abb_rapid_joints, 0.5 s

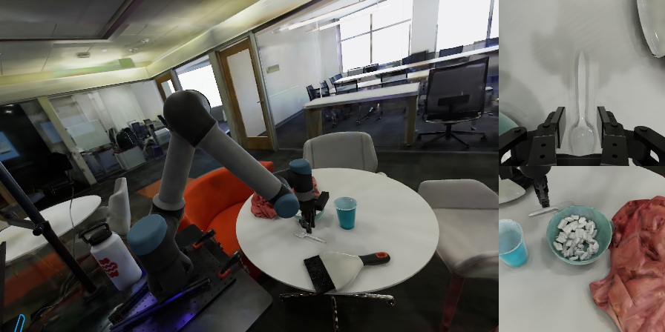R joints -216 -57 114 -148 -90 41, 521 -207 68, 0 0 -100, -97 -24 0, 30. Camera -10 -659 679, 53 76 -37, 74 -63 -24
MoveAbsJ [-215.5,-56.7,114.4,-147.7,-89.9,40.5], vmax, fine, tool0;
g_MoveTo 30.3;

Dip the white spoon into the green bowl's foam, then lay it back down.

MoveAbsJ [-215.6,-51.1,114.5,-153.4,-89.9,40.4], vmax, fine, tool0;
g_MoveTo 30.1;
